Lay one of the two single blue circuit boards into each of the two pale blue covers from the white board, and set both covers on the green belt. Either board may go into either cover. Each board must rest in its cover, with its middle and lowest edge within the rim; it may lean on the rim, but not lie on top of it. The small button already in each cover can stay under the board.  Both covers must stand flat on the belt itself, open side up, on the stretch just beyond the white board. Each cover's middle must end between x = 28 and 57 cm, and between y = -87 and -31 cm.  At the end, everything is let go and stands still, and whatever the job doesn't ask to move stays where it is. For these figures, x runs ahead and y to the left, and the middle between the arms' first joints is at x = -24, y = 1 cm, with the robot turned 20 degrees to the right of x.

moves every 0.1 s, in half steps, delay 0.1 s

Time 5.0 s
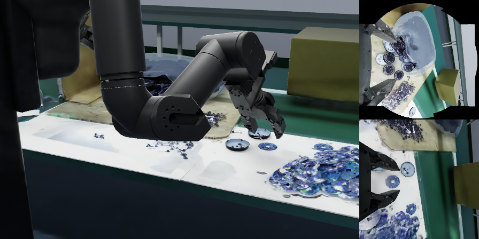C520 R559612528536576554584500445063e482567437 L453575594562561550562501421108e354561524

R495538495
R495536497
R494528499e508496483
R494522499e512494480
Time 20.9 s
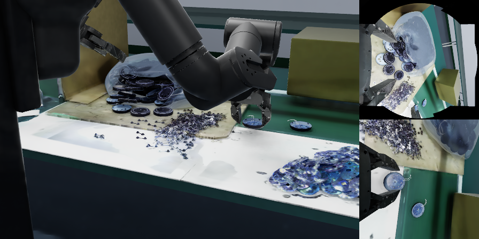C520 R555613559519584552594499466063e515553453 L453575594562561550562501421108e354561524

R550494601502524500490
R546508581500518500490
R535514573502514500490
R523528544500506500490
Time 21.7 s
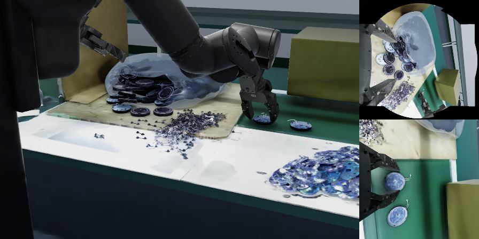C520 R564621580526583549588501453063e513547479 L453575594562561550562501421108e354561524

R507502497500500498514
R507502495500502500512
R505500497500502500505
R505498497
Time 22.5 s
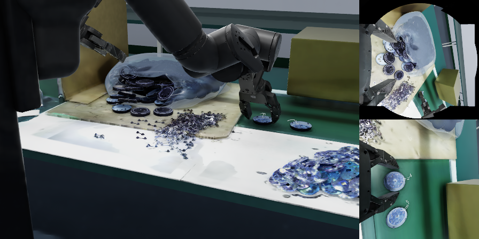C520 R565621580526583549588500453076e514547478 L453575594562561550562501421108e354561524

R496460489
R491438478507500495500
R483428464511500494500
R481450463509500496500
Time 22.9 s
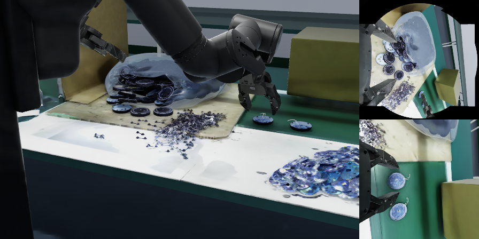C520 R563610575528581552588500453076e514549472 L453575594562561550562501421108e354561524

R487468473507500497500
R492488488e505502477
R499498494e511496488
hold
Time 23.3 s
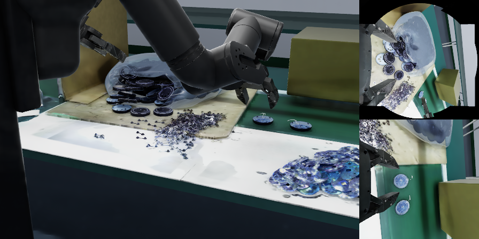C520 R561606572529579555588501453076e514552465 L453575594562561550562501421108e354561524

hold
hold
hold
hold
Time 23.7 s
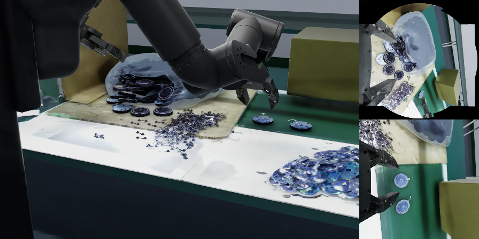C520 R561606572529579554588501453076e514552465 L453575594562561550562501421108e354561524

hold
hold
hold
hold
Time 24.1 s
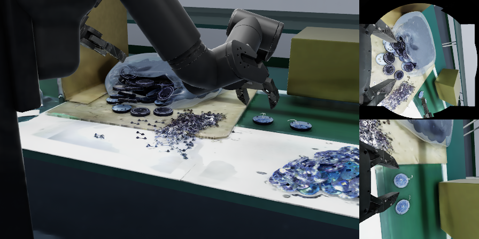C520 R561606572529579554588500453076e514552465 L453575594562561550562501421108e354561524

hold
hold
hold
hold
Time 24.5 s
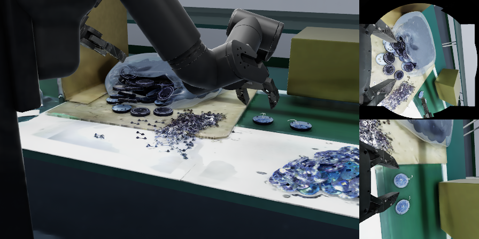C520 R561606572529579554588500453076e514552465 L453575594562561550562501421108e354561524

done
